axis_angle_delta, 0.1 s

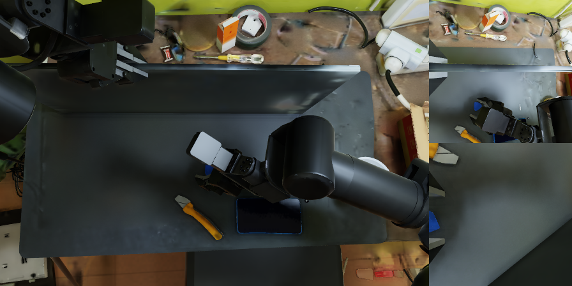R 285 203 46, 23 48 -85, 89 -45 -1, 49. L 384 311 347, 12 -44 -89, -99 0 -14, 10. Camera 145 202 867, 23 -2 -97, 0 -100 2

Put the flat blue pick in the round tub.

right position: 0.3 -0.3 -0.7; rotation: -0.72 -0.64 -0.26 0.7; gripper: 4.8
left position: 0.0 0.0 0.0; rotation: -0.05 0.82 0.57 0.1; gripper: 0.0
